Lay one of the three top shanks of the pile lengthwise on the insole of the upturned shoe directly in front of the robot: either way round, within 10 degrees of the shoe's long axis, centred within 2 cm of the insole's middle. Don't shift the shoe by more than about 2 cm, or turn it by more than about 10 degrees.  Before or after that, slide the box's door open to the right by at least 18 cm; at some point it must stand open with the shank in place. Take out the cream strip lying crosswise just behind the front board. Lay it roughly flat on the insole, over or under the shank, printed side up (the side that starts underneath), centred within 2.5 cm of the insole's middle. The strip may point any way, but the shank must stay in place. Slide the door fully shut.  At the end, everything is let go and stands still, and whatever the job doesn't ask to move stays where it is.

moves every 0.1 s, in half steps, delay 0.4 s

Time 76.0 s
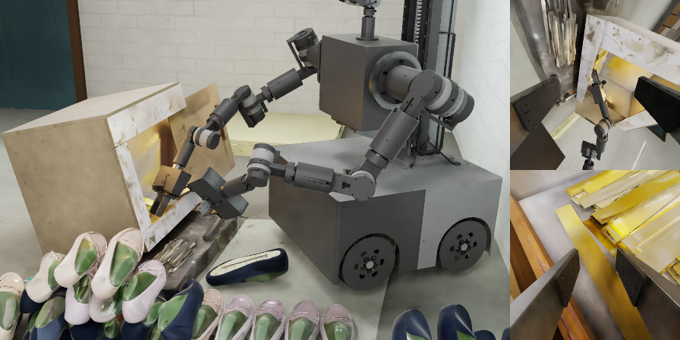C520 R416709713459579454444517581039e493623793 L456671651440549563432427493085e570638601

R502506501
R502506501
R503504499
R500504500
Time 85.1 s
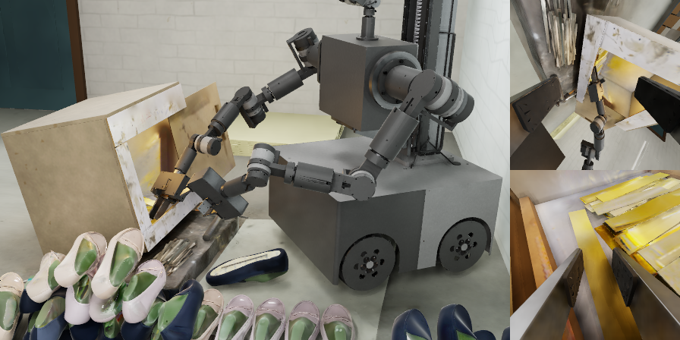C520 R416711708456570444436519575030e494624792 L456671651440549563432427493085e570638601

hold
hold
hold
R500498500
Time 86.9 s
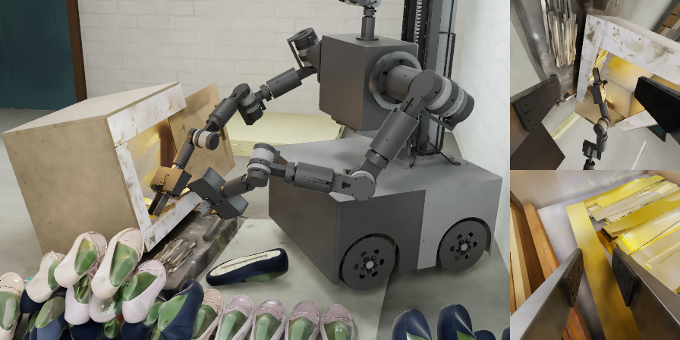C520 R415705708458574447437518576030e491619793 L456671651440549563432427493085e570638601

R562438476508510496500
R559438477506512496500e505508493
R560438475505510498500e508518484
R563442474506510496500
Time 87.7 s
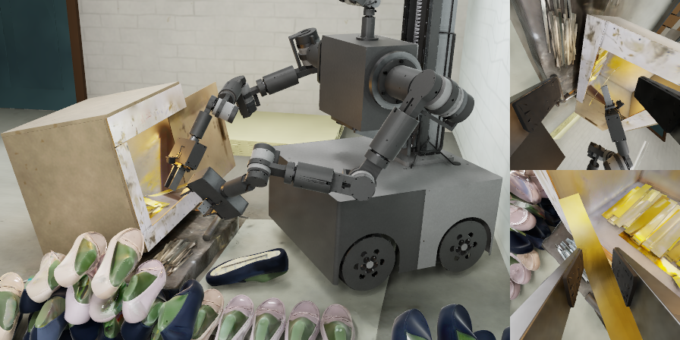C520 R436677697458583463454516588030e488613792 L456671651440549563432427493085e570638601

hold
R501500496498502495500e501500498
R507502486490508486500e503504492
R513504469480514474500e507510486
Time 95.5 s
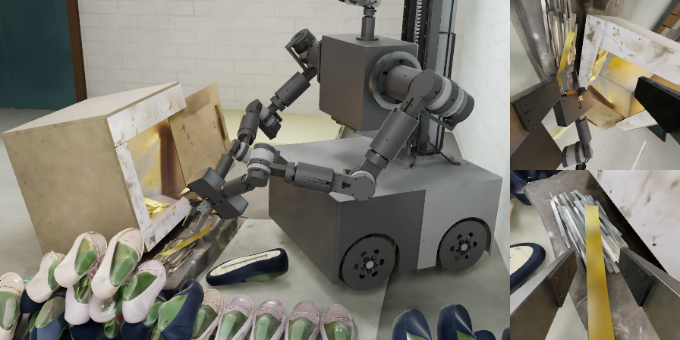C520 R448713690454578458429496571045e504635785 L456671651440549563432427493085e570638601

R499504497501498503500
R499504497
R501504498
hold
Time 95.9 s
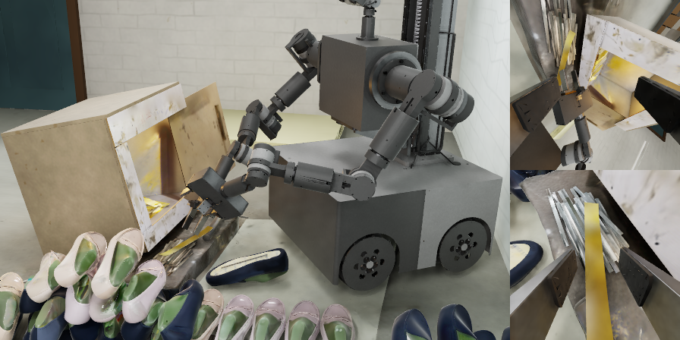C520 R448714690454579459428495570045e504635784 L456671651440549563432427493085e570638601

hold
hold
hold
R499502502
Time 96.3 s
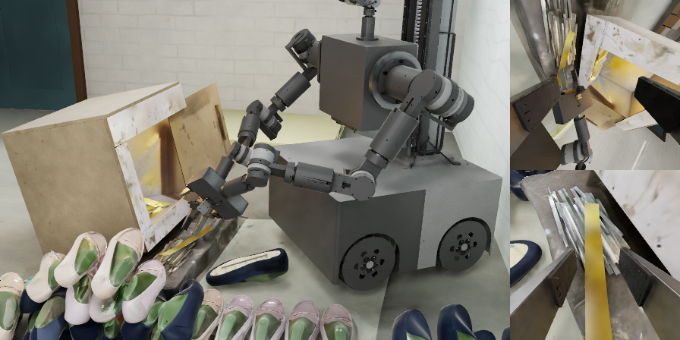C520 R448714690454578459428494569045e505635784 L456671651440549563432427493085e570638601

R501504503
R502504501
R502504501
R502504501
R502506501
R502506501
R501504503
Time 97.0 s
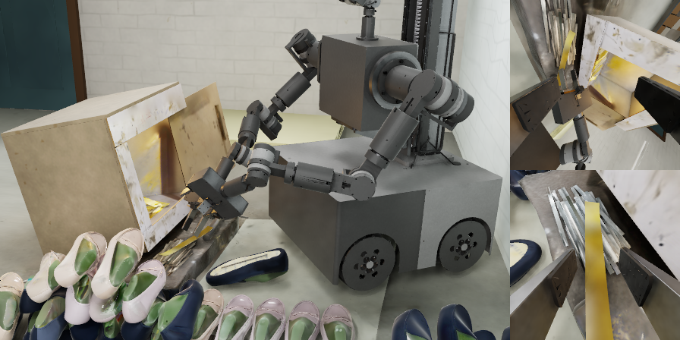C520 R448715690454578459428494569045e505636784 L456671651440549563432427493085e570638601

R501504503
hold
R502502501
R502504501
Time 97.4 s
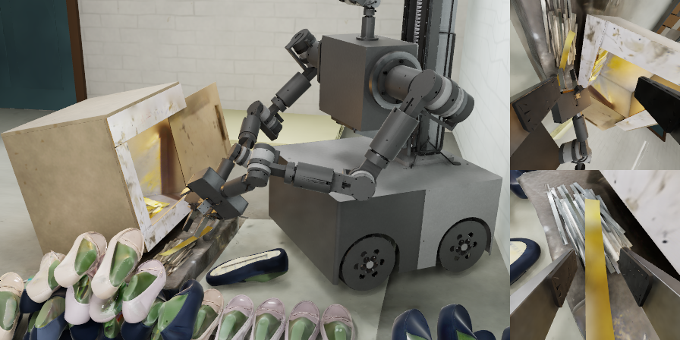C520 R449716690454578459428494569045e505636784 L456671651440549563432427493085e570638601

R502506501
R502504501
R502504501
R501504503
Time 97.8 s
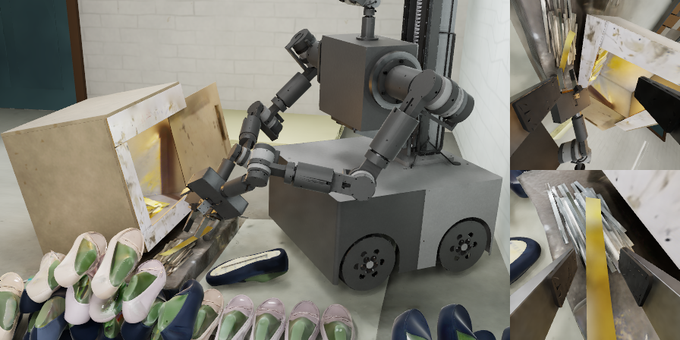C520 R449717690454578458428494569045e506636784 L456671651440549563432427493085e570638601

R503504503
R502506501
R502506501
hold
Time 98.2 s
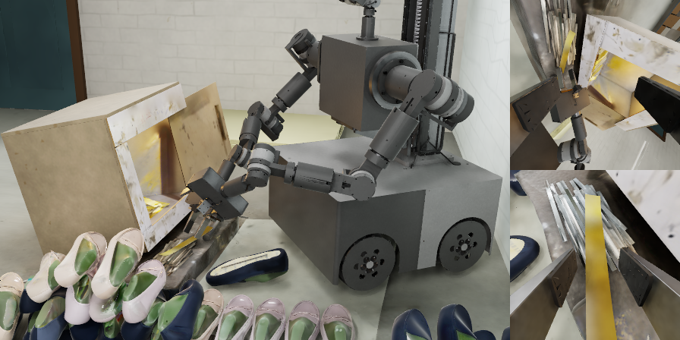C520 R449717690454578459428494569045e506637784 L456671651440549563432427493085e570638601

R500502500
R500504500
R499506502
R502506501
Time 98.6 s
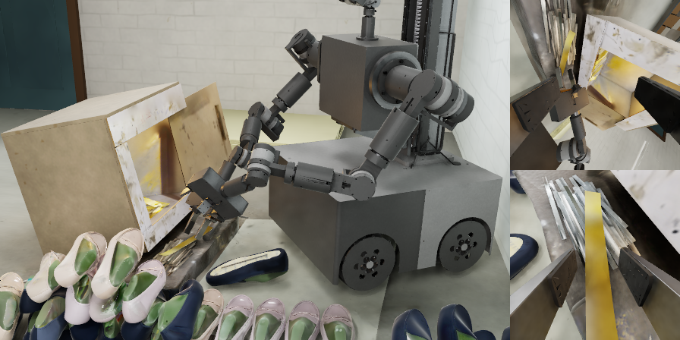C520 R450718691454578459428494569045e506637784 L456671651440549563432427493085e570638601

R502504501
R500504500
R500504500
R500506500
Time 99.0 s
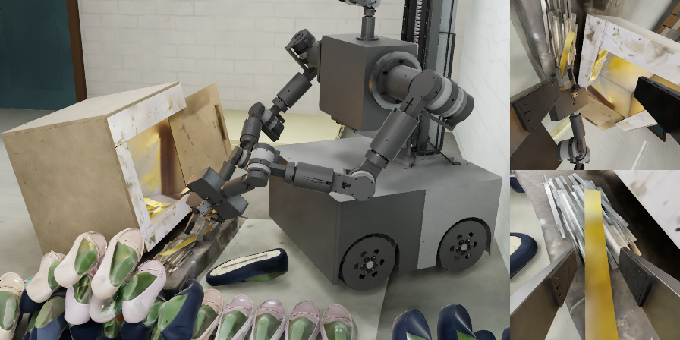C520 R450719691454578459428494569045e507637784 L456671651440549563432427493085e570638601

R500506500
hold
hold
hold
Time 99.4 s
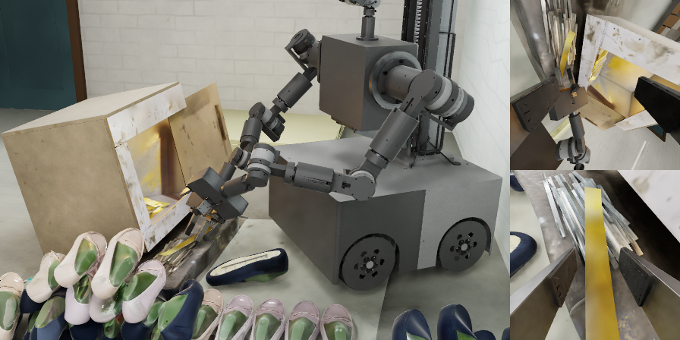C520 R450720691454578459428494569045e507637784 L456671651440549563432427493085e570638601

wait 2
R500504500495500496491
R500504500489500490491
R499504504493502491500
hold
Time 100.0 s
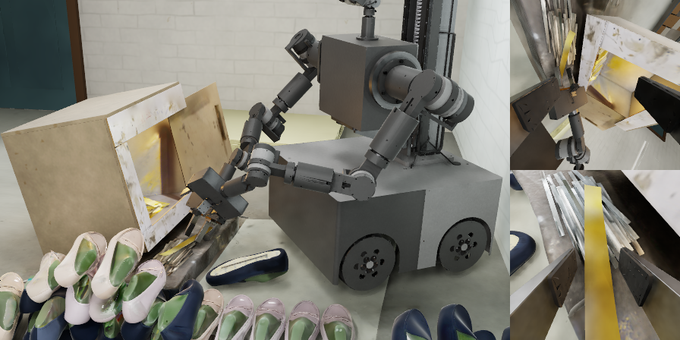C520 R450720691454578459428494569045e507638784 L456671651440549563432427493085e570638601

hold
hold
hold
R500500500500500500494
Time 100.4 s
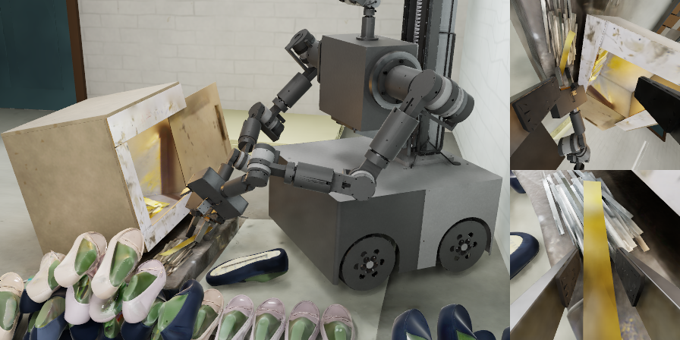C520 R450722691457579455428501570038e507638785 L456671651440549563432427493085e570638601

R500498500500500500494
R501500498500500500488
R500500500500500500488
R500500500500500500488
R500500500500498500494
R500500500500500500494
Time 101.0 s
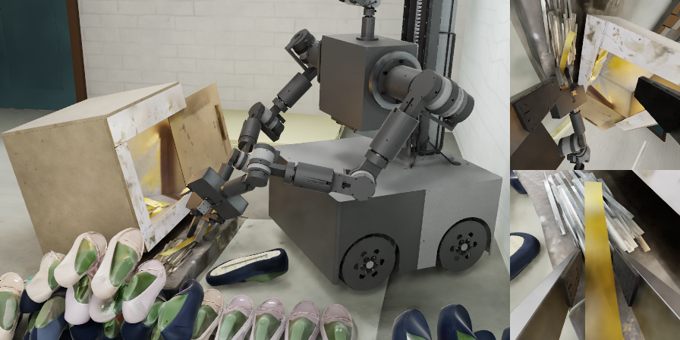C520 R450722691457579455428501570028e507638785 L456671651440549563432427493085e570638601

R500500500500500500494
R500500500500500500504
hold
hold
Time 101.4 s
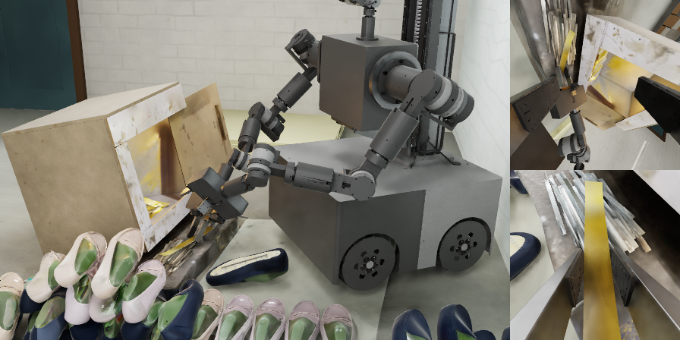C520 R450722691458578455428501569028e507638785 L456671651440549563432427493085e570638601

hold
R501474498
R501448496
R508422490
R515404482
R507444488
R499488497
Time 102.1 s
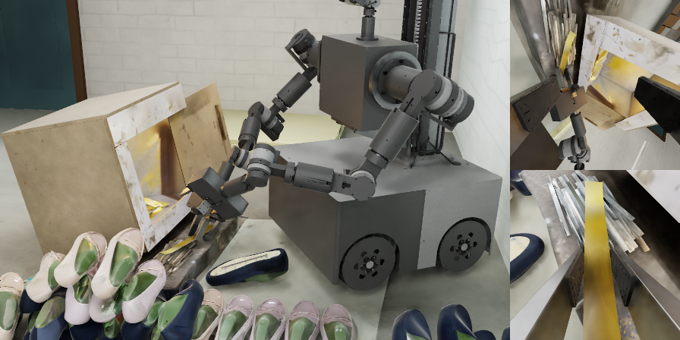C520 R451716690458579455428502569028e505636786 L456671651440549563432427493085e570638601

hold
hold
hold
R503500497497502497500e500500500
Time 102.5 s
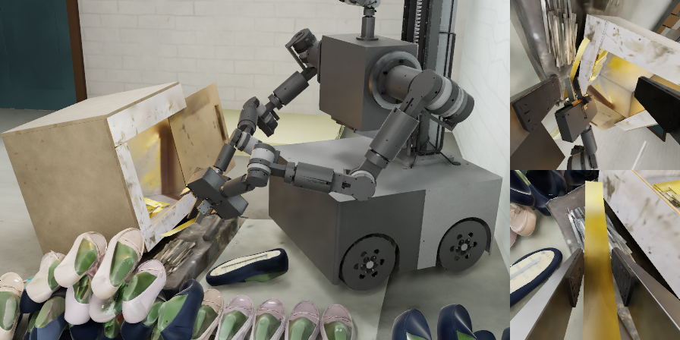C520 R452703687457578454428502569028e501633788 L456671651440549563432427493085e570638601

R513500488488508485500e502502501
R526496475479518471500e504504499
R535488462469526457500e504504499
R541478451460532445500e506506500
R542464443454536439500e508508501
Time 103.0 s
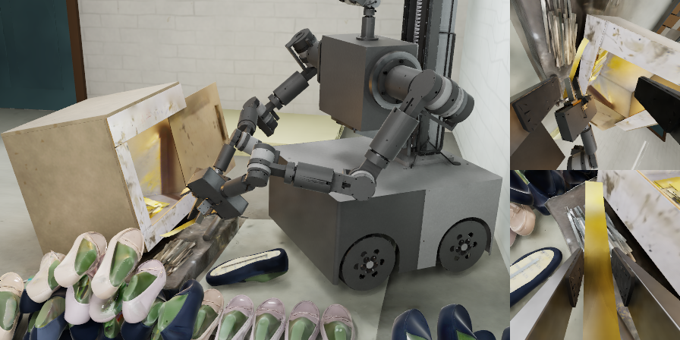C520 R453704687460579453430507571028e502633788 L456671651440549563432427493085e570638601

R538448435450540433500e509508499
R530432434447542428500e509510499
R518420438448542426500e509510499
R504412446450540427500e510510497
